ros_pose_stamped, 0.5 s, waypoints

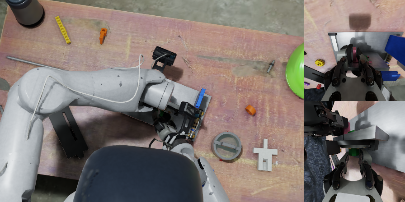R 326 -15 67, 66 46 -60, -17 -68 -71, 30. L 422 -3 77, 25 -4 -97, -23 -97 -1, 10. Camera 181 -15 1303, 15 2 -99, 15 -99 0
right_pose: {position: {x: 0.3257, y: -0.0151, z: 0.0674}, orientation: {x: -0.869, y: 0.213, z: -0.296, w: 0.336}}
right_gripper: {position: 0.0296}
left_pose: {position: {x: 0.4220, y: -0.0026, z: 0.0769}, orientation: {x: 0.985, y: -0.115, z: 0.130, w: 0.008}}
left_gripper: {position: 0.0097}

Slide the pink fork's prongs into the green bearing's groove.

right_pose: {position: {x: 0.3270, y: -0.0156, z: 0.0681}, orientation: {x: -0.869, y: 0.213, z: -0.296, w: 0.335}}
right_gripper: {position: 0.0446}
left_pose: {position: {x: 0.4211, y: -0.0040, z: 0.0781}, orientation: {x: 0.985, y: -0.115, z: 0.130, w: 0.009}}
left_gripper: {position: 0.0247}
